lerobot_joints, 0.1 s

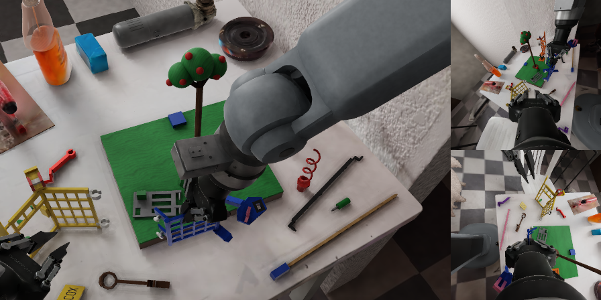R joints 54 82 -102 111 100 -32 0, 382 68 176, 16 28 -95, 99 -2 16, 5. L joints 126 -25 -81 -133 -33 33 37, 380 251 242, 56 -47 -68, -79 -53 -29, 21. Camera 66 184 845, 51 -28 -81, -38 -92 8
{"right_j1.pos": 54.1, "right_j2.pos": 81.9, "right_j3.pos": -101.9, "right_j4.pos": 111.0, "right_j5.pos": 99.6, "right_j6.pos": -32.3, "right_j7.pos": 0.3, "right_grip.pos": 5, "left_j1.pos": 125.9, "left_j2.pos": -24.8, "left_j3.pos": -80.6, "left_j4.pos": -133.1, "left_j5.pos": -33.5, "left_j6.pos": 32.6, "left_j7.pos": 36.8, "left_grip.pos": 21}

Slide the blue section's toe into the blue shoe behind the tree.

{"right_j1.pos": 56.4, "right_j2.pos": 84.3, "right_j3.pos": -103.4, "right_j4.pos": 110.0, "right_j5.pos": 90.3, "right_j6.pos": -29.9, "right_j7.pos": -6.5, "right_grip.pos": 0, "left_j1.pos": 124.1, "left_j2.pos": -15.5, "left_j3.pos": -81.5, "left_j4.pos": -129.8, "left_j5.pos": -33.3, "left_j6.pos": 31.0, "left_j7.pos": 40.8, "left_grip.pos": 20}
